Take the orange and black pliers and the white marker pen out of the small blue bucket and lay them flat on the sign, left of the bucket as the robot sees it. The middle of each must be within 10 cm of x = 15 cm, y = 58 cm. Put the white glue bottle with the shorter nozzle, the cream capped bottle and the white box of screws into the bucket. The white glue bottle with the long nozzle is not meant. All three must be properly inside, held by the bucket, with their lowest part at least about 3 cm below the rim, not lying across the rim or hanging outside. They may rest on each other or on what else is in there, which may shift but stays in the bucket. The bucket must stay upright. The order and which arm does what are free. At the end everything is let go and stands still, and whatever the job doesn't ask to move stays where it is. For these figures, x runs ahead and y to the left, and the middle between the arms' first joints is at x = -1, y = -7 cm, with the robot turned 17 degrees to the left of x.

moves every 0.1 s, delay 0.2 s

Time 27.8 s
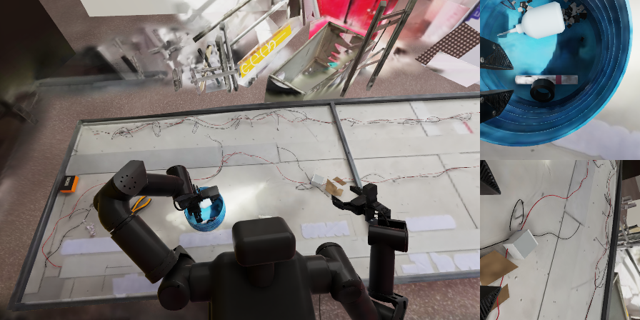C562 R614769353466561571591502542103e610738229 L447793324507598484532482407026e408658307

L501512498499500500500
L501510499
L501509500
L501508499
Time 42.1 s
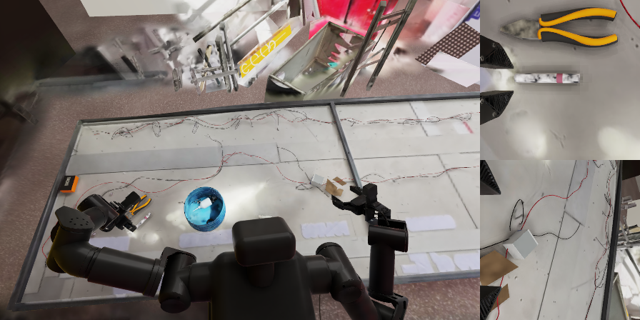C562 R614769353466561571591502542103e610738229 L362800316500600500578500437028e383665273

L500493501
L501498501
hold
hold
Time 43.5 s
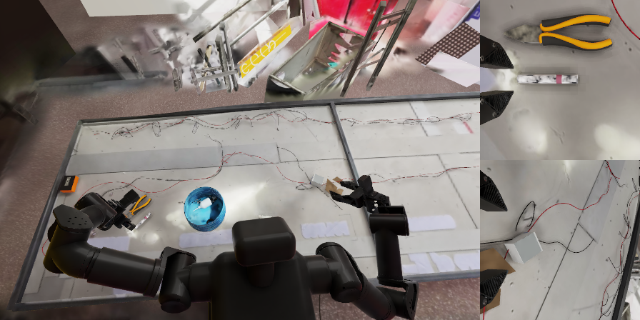C562 R614776359456569558579499561072e622731240 L362796317500600500577500437028e384662272

R501517518495484494500
R501515517495485494500
R501509513497491496500
R500507512498493497500
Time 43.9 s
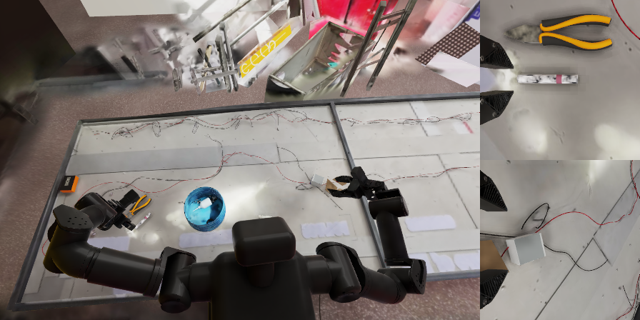C562 R614784366450576541563499578072e629725255 L362796317500600500577500437028e384662272

R500508510498492497500
R501506510498492497500
R500504509499494498500
R500503507499496498500
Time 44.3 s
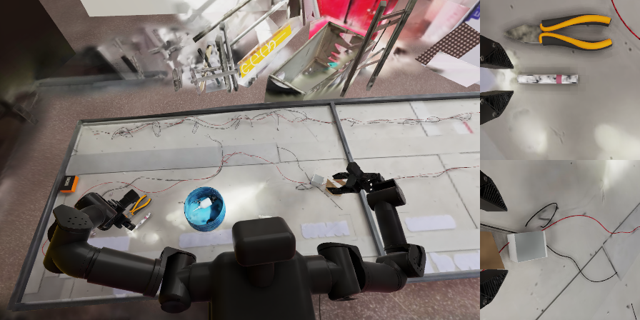C562 R614788370449580532553499585072e630722265 L362796317500600500577500437028e384662272

R500503505499497498500
R500503505499496499500
R499503506499496499500
R499503506500496499500
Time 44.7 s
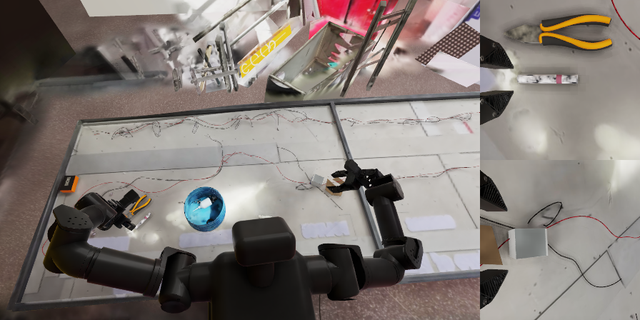C562 R614789372450582527548500588072e629722271 L362796317500600500577500437028e384662272

R499501505500497499500
R500501502
hold
hold
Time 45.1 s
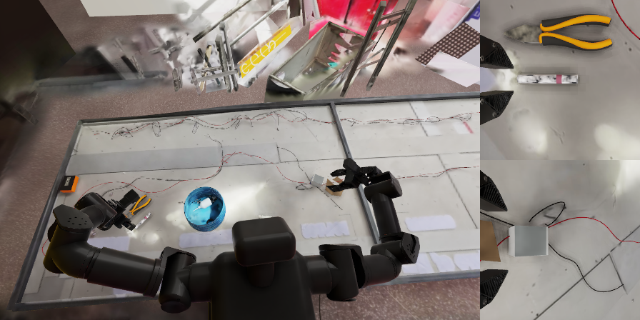C562 R614790373450583525544500590072e628723274 L362796317500600500577500437028e384662272

hold
R490508505
R483514508
R480515509
R489508506
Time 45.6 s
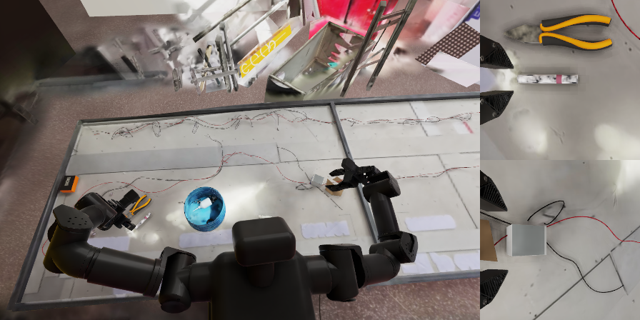C562 R612792374450583524543500590072e627724275 L362796317500600500577500437028e384662272

R493507505
R495508504
R493509504
R494507503
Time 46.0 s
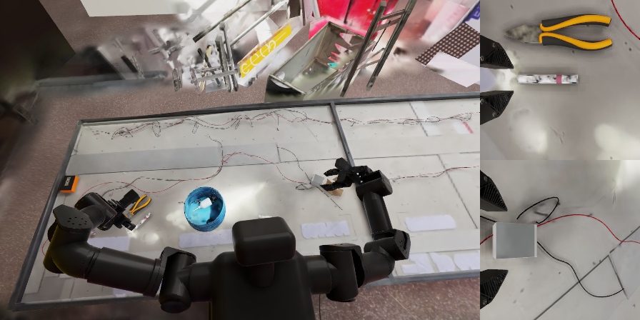C562 R607797376450583524543500590072e625726278 L362796317500600500577500437028e384662272

R495506503
R496505503
R497505503
R497504503
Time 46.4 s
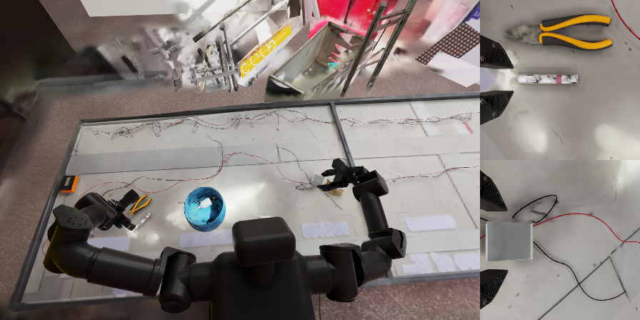C562 R605800377450583524544500590072e623728279 L362796317500600500577500437028e384662272

R497504502
R497503502
R499501501
hold
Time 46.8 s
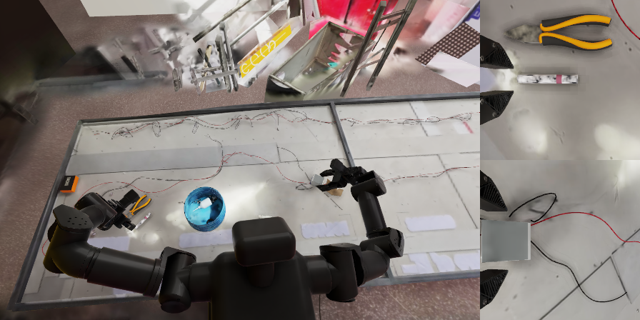C562 R604801378450583524544500590072e622729279 L362796317500600500577500437028e384662272

hold
hold
R500500501500499500460
R500500501500499500460
R500500501500500500460
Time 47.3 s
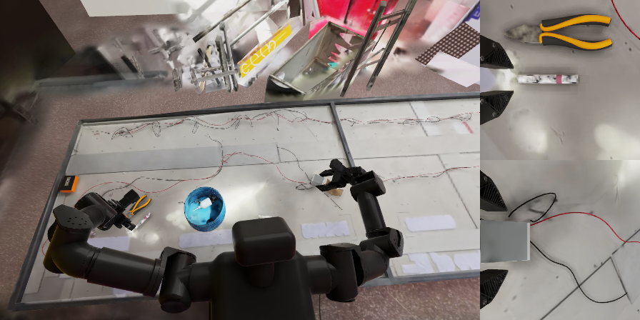C562 R604802378450583524543500590069e622729280 L362796317500600500577500437028e384662272

R500500500500500500460
R500500500500500500460
R499500500500500500460
R498489499
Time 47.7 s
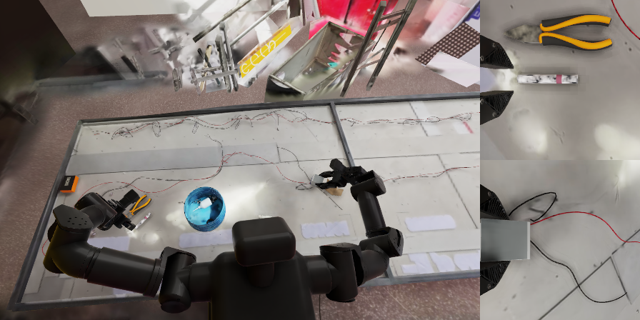C562 R604801378450583524543500590048e622729280 L362796317500600500577500437028e384662272

R496478499
R496464499
R495457499
R495461499
